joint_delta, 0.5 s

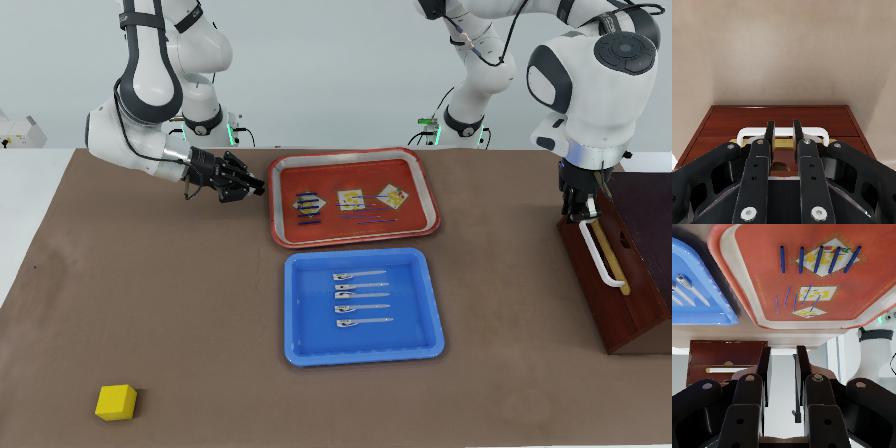R joints -2 -9 4 -141 63 110 52, 422 -185 158, -8 82 -56, -100 -10 1, 20. L joints 95 -34 -85 -100 -21 101 107, 581 428 257, 1 26 -96, -100 2 0, 19. Camera 1049 -38 875, -59 3 -81, 2 100 2

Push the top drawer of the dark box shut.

done
